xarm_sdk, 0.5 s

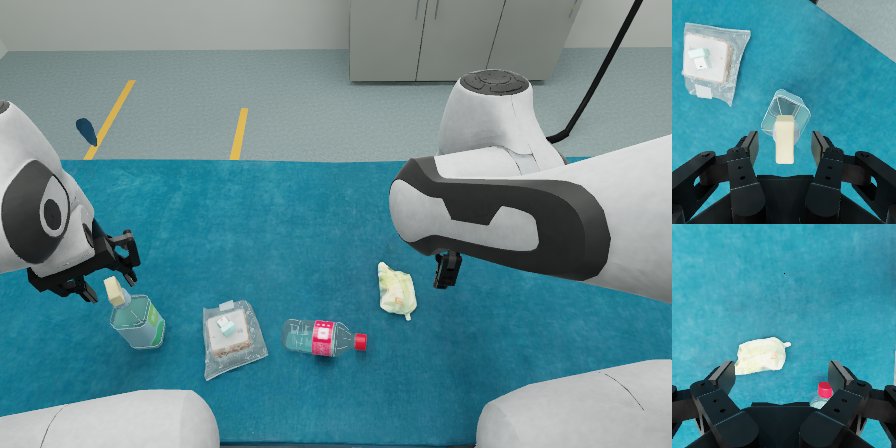R 300 -174 192, 0 0 -100, -98 20 0, 85. L 287 358 190, 0 0 -100, -46 89 0, 50. Camera -86 9 772, 63 -2 -77, -5 -100 -1
right.set_servo_cartesian([299.5, -173.5, 192.2, 179.9, -0.2, -101.3])
right.set_gripper_position(850)
left.set_servo_cartesian([287.5, 357.5, 190.3, 179.9, -0.1, -152.5])
left.set_gripper_position(502)

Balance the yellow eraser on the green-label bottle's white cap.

right.set_servo_cartesian([299.6, -173.5, 192.3, 179.9, -0.2, -101.3])
left.set_servo_cartesian([292.6, 359.7, 217.2, 180.1, -0.1, -152.1])
left.set_gripper_position(501)
